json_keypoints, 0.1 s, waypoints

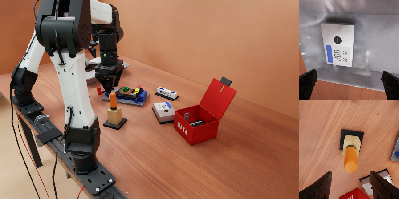R 217 -83 166, 0 1 -100, 86 51 0, 54. L 469 373 123, 16 6 -99, -99 -1 -16, 86. Camera -183 -695 521, 60 62 -50, 72 -70 0
{"right": {"points": [217.3, -83.5, 285.7, 185.0, -101.6, 165.7, 248.6, -64.1, 165.7]}, "left": {"points": [449.4, 365.9, 241.6, 416.1, 372.7, 114.9, 520.9, 373.5, 131.9]}}

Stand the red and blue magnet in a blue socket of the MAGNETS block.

{"right": {"points": [262.1, -66.6, 325.5, 231.0, -69.5, 204.2, 300.9, -52.2, 207.3]}, "left": {"points": [450.5, 363.6, 240.0, 416.7, 370.6, 113.2, 522.2, 370.8, 130.1]}}
